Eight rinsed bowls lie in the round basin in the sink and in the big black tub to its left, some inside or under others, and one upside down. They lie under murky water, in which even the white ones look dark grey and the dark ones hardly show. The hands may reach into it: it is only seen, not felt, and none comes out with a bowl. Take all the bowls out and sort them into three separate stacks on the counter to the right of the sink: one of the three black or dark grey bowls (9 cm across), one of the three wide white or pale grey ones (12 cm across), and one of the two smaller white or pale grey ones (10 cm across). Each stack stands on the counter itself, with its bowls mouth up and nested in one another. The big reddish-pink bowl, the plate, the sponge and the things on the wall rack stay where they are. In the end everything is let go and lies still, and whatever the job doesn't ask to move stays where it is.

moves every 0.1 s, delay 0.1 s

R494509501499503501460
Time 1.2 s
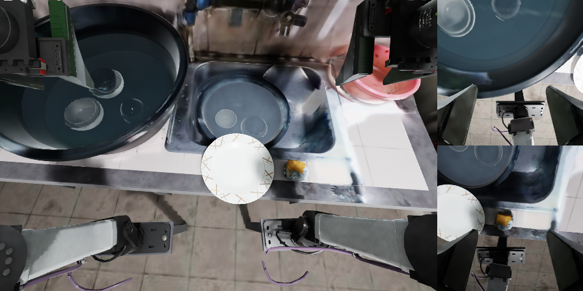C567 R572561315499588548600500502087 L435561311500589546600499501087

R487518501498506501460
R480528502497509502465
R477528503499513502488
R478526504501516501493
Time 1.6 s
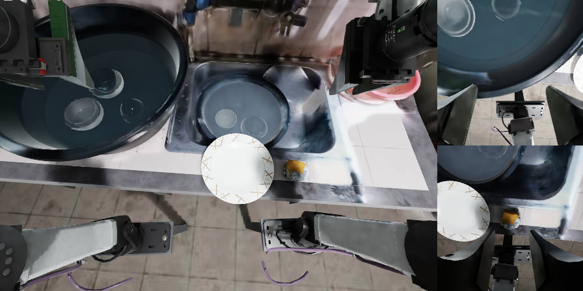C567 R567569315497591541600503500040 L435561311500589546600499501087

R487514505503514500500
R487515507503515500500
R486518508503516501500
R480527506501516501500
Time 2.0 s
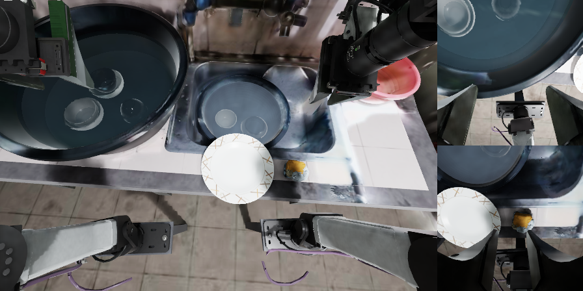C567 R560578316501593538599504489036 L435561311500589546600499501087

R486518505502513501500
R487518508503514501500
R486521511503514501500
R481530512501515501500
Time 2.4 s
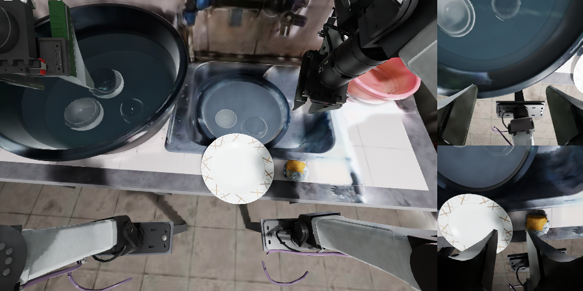C567 R554586316503593536597505478036 L435561311500589546600499501087

R487522510501512501500
R488525514501512501500
R487529516502513501500
R483536517501513501500
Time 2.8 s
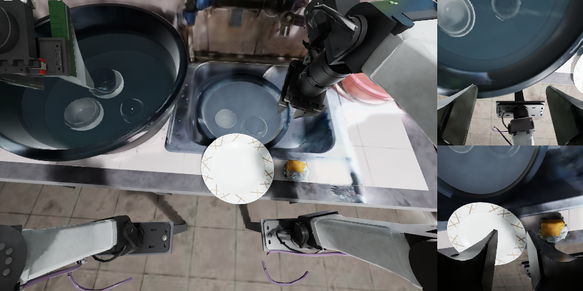C567 R549595319505594535595507469036 L435561311500589546600499501087

R488527514501511500500
R489526517502511501500
R488528519503512501500
R485536521502512501500
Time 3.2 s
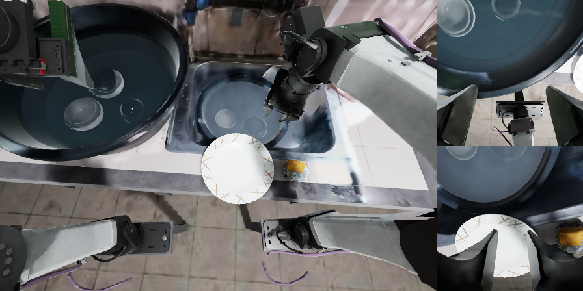C567 R543605323506594534591509459036 L435561311500589546600499501087

R489529515501509500500
R489527518502510500500
R489527520503510501500
R486535523503511501500
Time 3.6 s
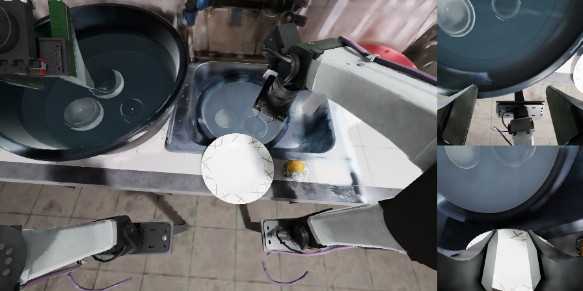C567 R539613327507594533588510453036 L435561311500589546600499501087

R491529516502509500500
R490529517502509500500
R489529520504510500500
R487536523503510500500
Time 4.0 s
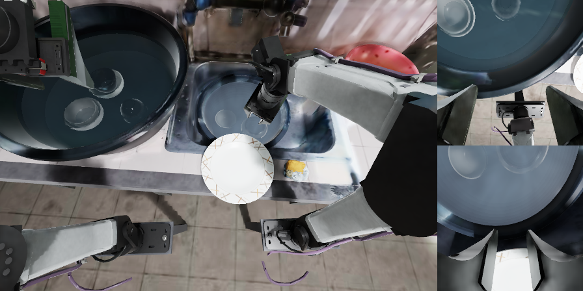C567 R535623332507594533584512447036 L435561311500589546600499501087

R491528516502508500500
R491527517503509500500
R489527519504510501500
R485536522504511501500
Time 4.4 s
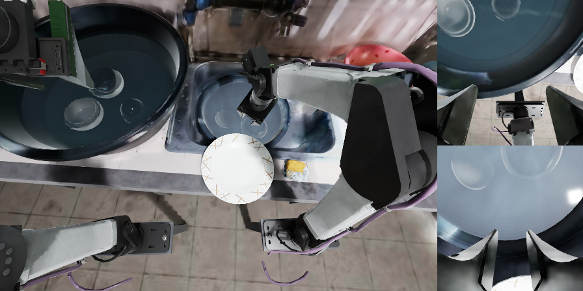C567 R531632337508594534580514441036 L435561311500589546600499501087

R489528517503508500500
R488525518504509501500
R485524521506510501500
R481532523506512502500
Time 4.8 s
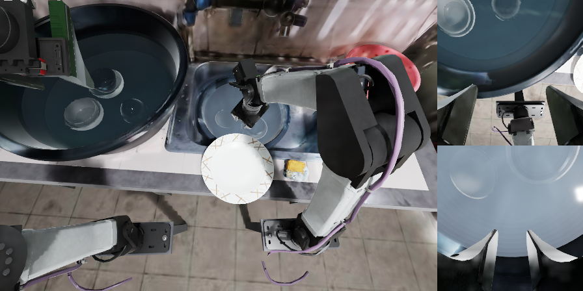C567 R527643340509594533575516435036 L435561311500589546600499501087

R482536521505511502500
R486533519505510502500
R490525519506508501500
R492520518506507501500
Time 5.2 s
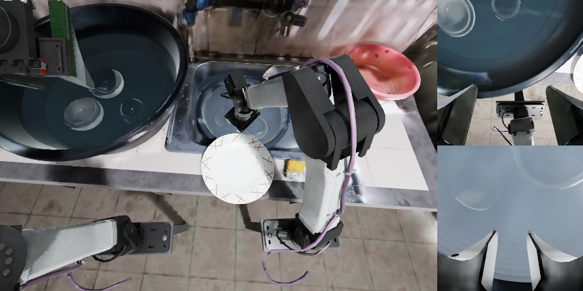C567 R523655342510594533569518430036 L435561311500589546600499501087

R493515516506506501500
R496513514504504500500
R498511513503503499500
R500511512503502498500
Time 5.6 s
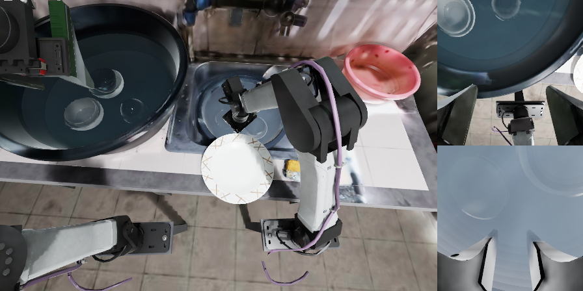C567 R521660345509593536566521428036 L435561311500589546600499501087

R501510510502502498500
R502510509502502498500
R502510510502502498500
R503510509502502498500
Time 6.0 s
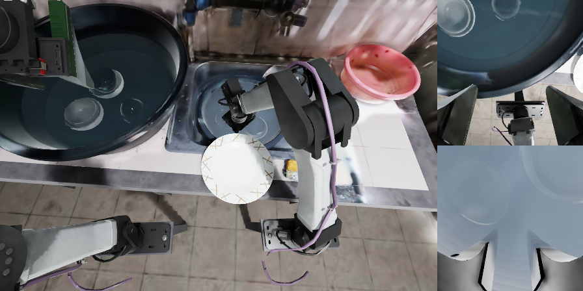C567 R520663346509593537565522428036 L435561311500589546600499501087

R503507508501502498500
R503504507501502498500
R502502507
R503503505
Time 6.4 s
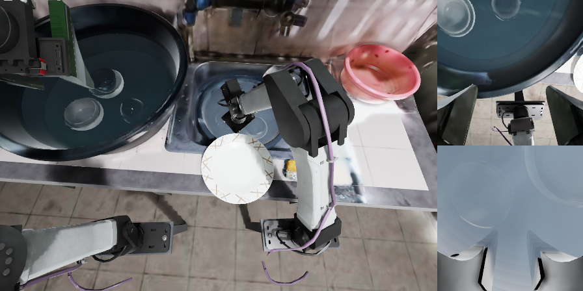C567 R520664347509592537565523428036 L435561311500589546600499501087

R503503504
R503504504
R503504504
R503503504
R503503504
R504503504
R504504504501502498500
R503503504
R503504504
R504504503500502498500
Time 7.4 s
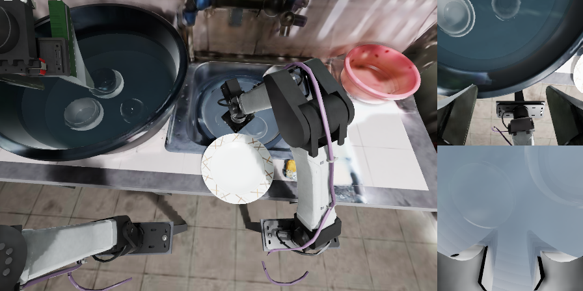C567 R520664348509592538565523428036 L435561311500589546600499501087

R504504503500502497500
R504504503500502497500
R504504503500502497500
R504504503500502498500
R504504503500502498500
R504504503
R503504503
R503504502
R503503502
R503502503
R503502503
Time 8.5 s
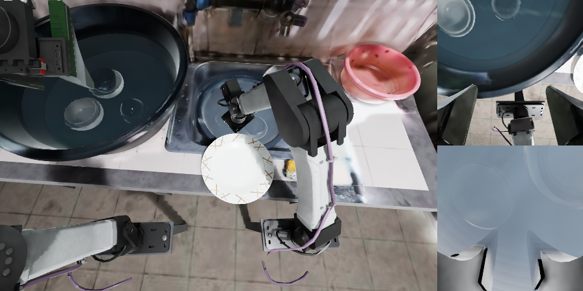C567 R520665348509592538565523428036 L435561311500589546600499501087

R502506509502501498500
R501511515504502498500
R502521520504502498500
R504528521503502497500
R506529519502501497500
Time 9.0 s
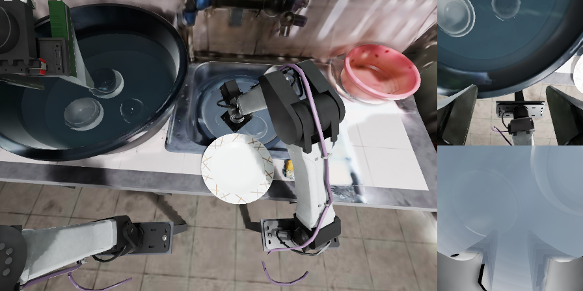C567 R519669351510591539565524428036 L435561311500589546600499501087

R508525518502501497500
R509517515502501498500
R509512514
R508506510
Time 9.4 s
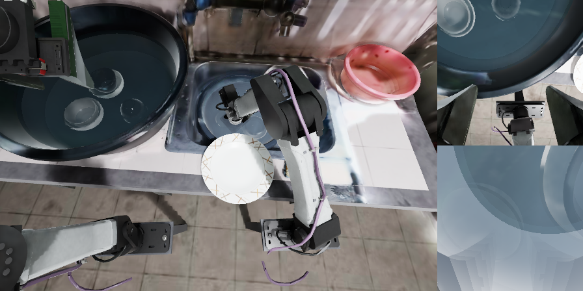C567 R519677354510591540564524427036 L435561311500589546600499501087

R507504508
R507502506501500498464
R507502505501500498464
R507503505501500498482
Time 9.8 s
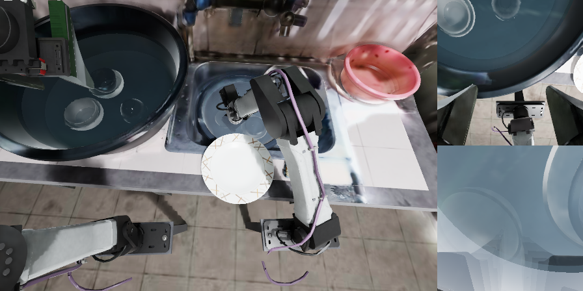C567 R519677355510591541564525428012 L435561311500589546600499501087

R508503503500500498495
R508503504500500498495
R508503504500501498495
R507492499498500498495
R507481495497500499495
R513461492
R518442491498501499495
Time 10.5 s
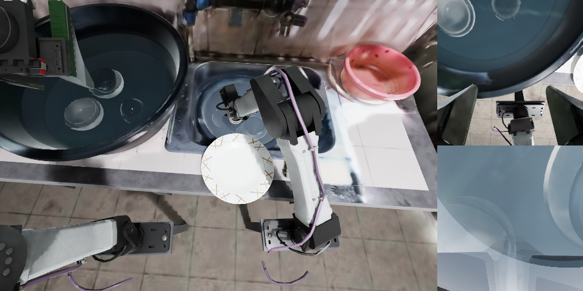C567 R519677355510591540565524428006 L435561311500589546600499501087

R533431489501502500495
R544432488504502500495
R555442480504502499495
R558451476503501499495
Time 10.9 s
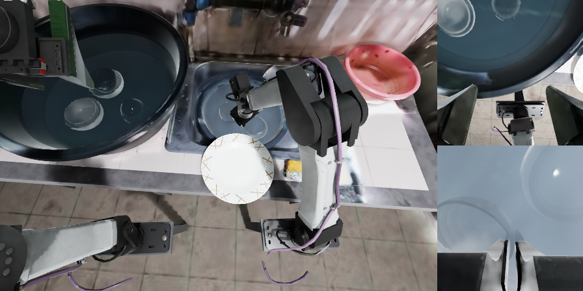C567 R529659351512590541562526426006 L435561311500589546600499501087

R556454476503500500495
R553451479504500501495
R552450480505499501495
R551451478505499501495
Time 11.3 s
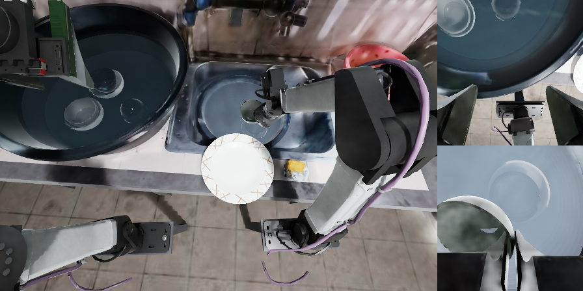C567 R549646344516589543558527423006 L435561311500589546600499501087

R545460476503498500495
R539469477501497500495
R533475478500496501495
R521483481499496501495
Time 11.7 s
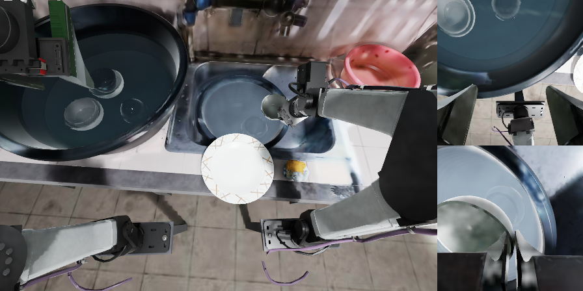C567 R565633339519586548555531423006 L435561311500589546600499501087

R522482481499496501495
R524481481500497501495
R532478479
R525481483
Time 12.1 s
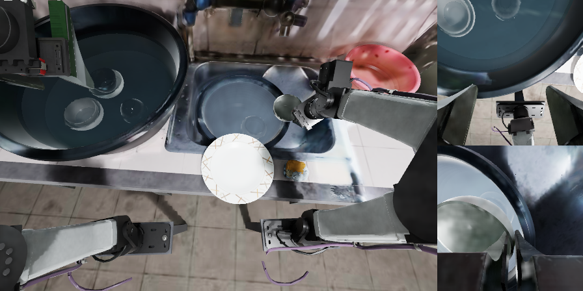C567 R575629335519586547555530422006 L435561311500589546600499501087

R523483483501497501495
R524484483501497501495
R532481481
R524483485502497501495
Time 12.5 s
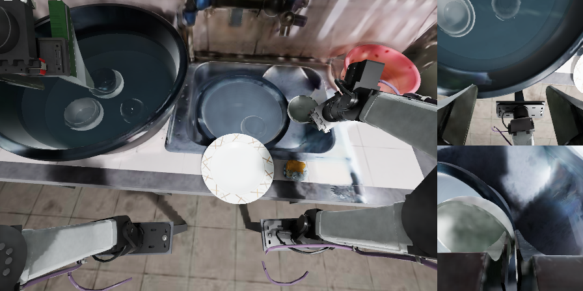C567 R585625330521586547553530421006 L435561311500589546600499501087

R523483486501497501495
R525482488502496501495
R534479486502498500495
R527478493504497499495
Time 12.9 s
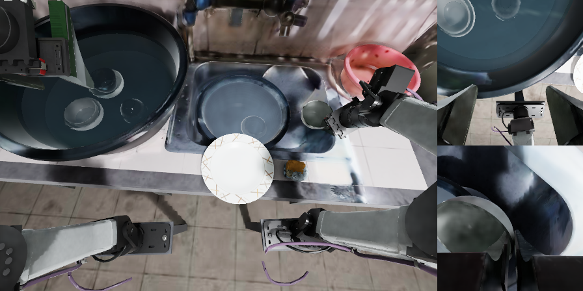C567 R595624324521587544550529419006 L435561311500589546600499501087

R526479494504496499495
R528481493503496500495
R538481490503498499495
R529485493503497499495
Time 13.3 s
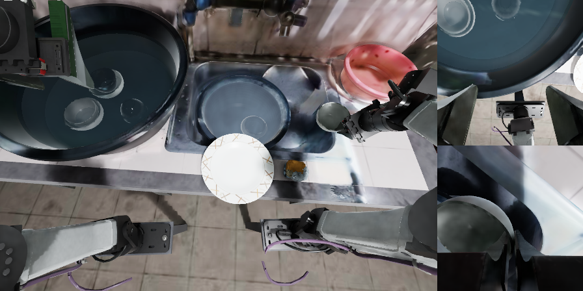C567 R606621321524587544549529418006 L435561311500589546600499501087

R526491493501496501495
R527494491500496502495
R536493490500498501495
R528492492
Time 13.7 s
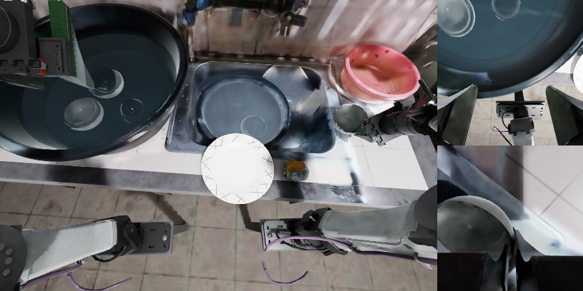C567 R617619317525587543547528416006 L435561311500589546600499501087

R527492493501497501495
R529491492500497502495
R537491490
R528492492
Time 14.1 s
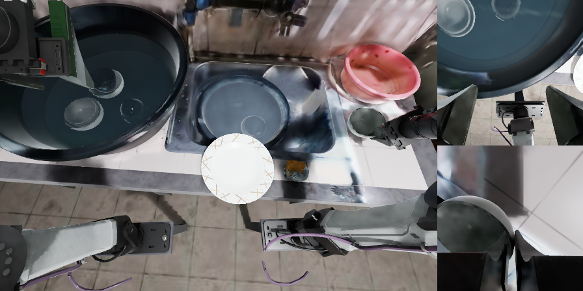C567 R628619314527587541545526415006 L435561311500589546600499501087

R525492491500497503495
R526492491500497504495
R535490490500499504495
R526492491500499503495
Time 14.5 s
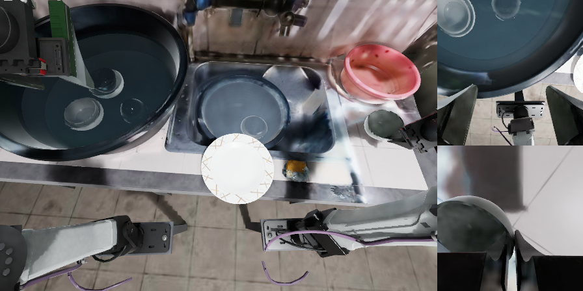C567 R640617311527588539544525414006 L435561311500589546600499501087

R524492491499498504495
R525491491499498505495
R535490490499499506495
R525492489499499506495
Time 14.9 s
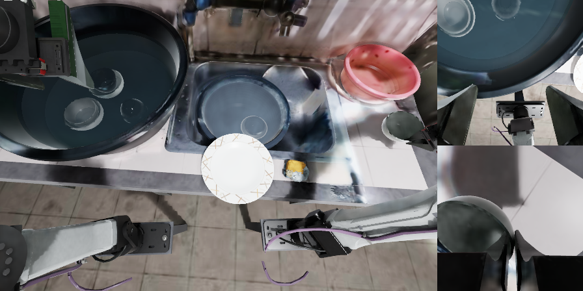C567 R652615308528589537542523412006 L435561311500589546600499501087

R519497489499499506495
R513500491499498507495
R516501493499498507495
R515501492500499506495
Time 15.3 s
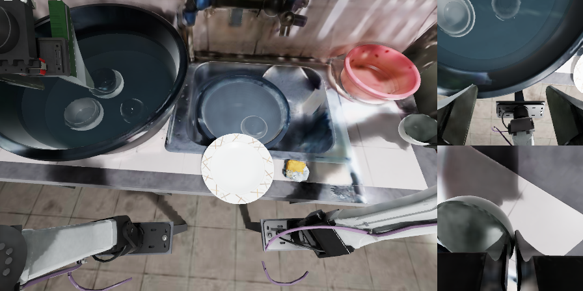C567 R661614305527590534539522411006 L435561311500589546600499501087

R510500492500499506495
R502499495501498506495
R500501497501498505495
R498504498502497504495
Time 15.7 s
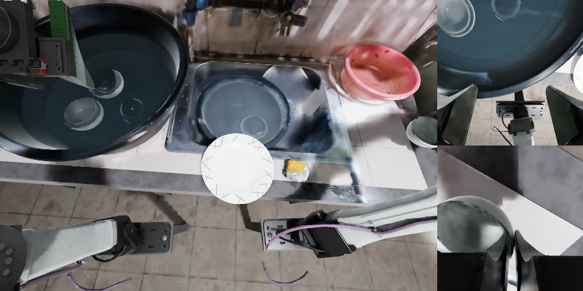C567 R667615304525592532538521410006 L435561311500589546600499501087

R498507498502498504495
R500507498502498504495
R501509498502498503495
R502509499502498503495
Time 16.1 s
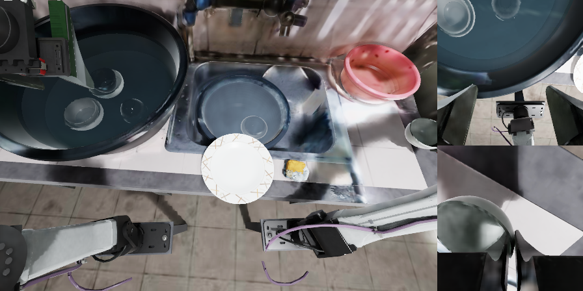C567 R667617303523592531537521410006 L435561311500589546600499501087

R502505500503498502495
R502502500503498502495
R502500500503498501495
R502499501503499501495
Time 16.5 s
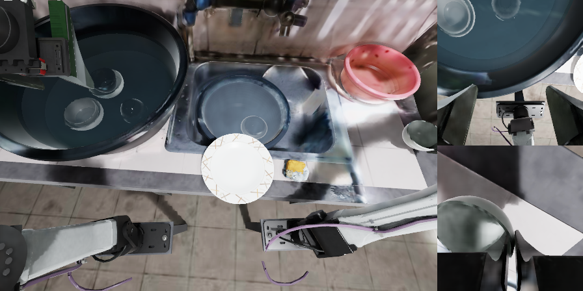C567 R667619303522593530537521410006 L435561311500589546600499501087

R502499501504499501495
R502499501504499501495
R502499501503499501495
R501499502503498501495
R501499502504498501495
R501499502504498501495
R501499502503499501495
R501499502503498501495
R501499501503498501495
R502499501503499501495
R501499502503499501495
R501499502503499501495
R502499501503499501495
R502499501503499501495
R501499502503499501495
R501499502503499501495
R502499502503499501495
R502499501503499501495
R502499501503499501495
R501499502503499501495
R501499502503499501495
R501499502503499501495
R499504500502498506495
R496508499500498510495
R495518499499498512495
R491525497499498513495
R490526497500498510495
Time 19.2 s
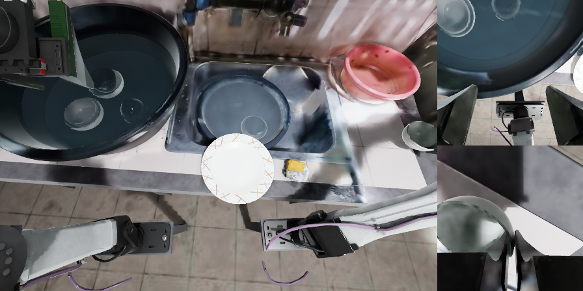C567 R669623303518594530537522410006 L435561311500589546600499501087

R493524498501498507495
R495513498502498504495
R495509498502499503495
R495509498501499503521
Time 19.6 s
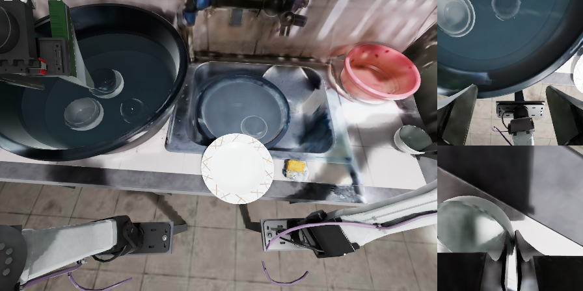C567 R668628303513595529536523410006 L435561311500589546600499501087

R495509498501499503521
R495508498500499503516
R495507498500499503500
R495507498500499503500
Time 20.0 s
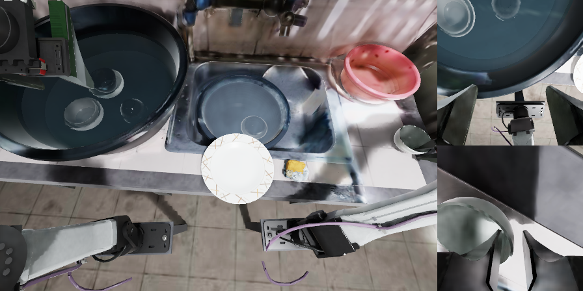C567 R668628303513595530536523410026 L435561311500589546600499501087

R495507498500499503500
R495494496499499502500
R495481495497500501500
R488464494497499500500
R482450493497497499500
R466457496496494499500
R457462500496492496500
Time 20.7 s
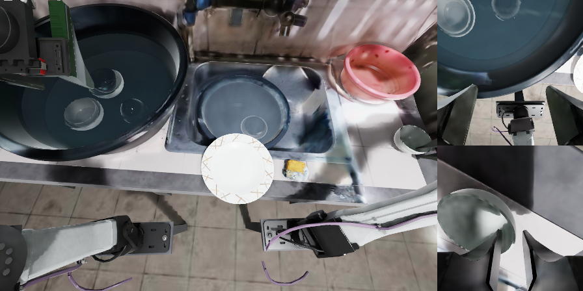C567 R666623302513595529536523410026 L435561311500589546600499501087

R449473504496490495500
R448486508496489495493
R456493509497489493493
R460496509497489492500
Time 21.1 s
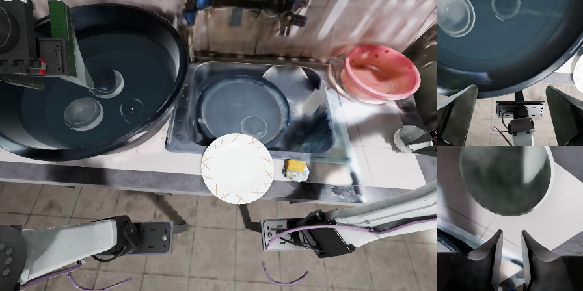C567 R650618304510596526545519413021 L435561311500589546600499501087

R474493506498492492500
R476492509499492491500
R473494510499491490500
R464497511497490490500
